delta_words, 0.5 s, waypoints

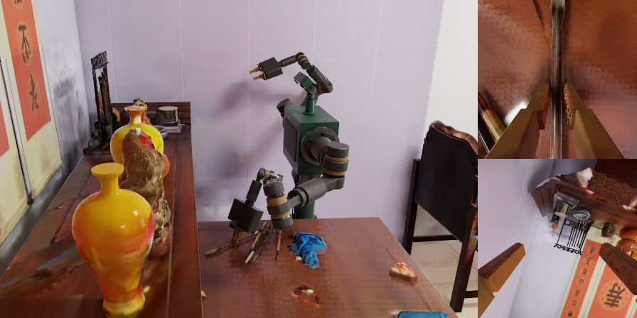R 82 362 2359, -93 35 -11, 23 30 -93, 72. L -12 872 1460, -35 89 -28, -62 0 79, 13. Camera 893, 0 34 94, 100 0 0

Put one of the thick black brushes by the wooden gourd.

R right 0 L right 1 up 29 away 9 cw 2 close 13
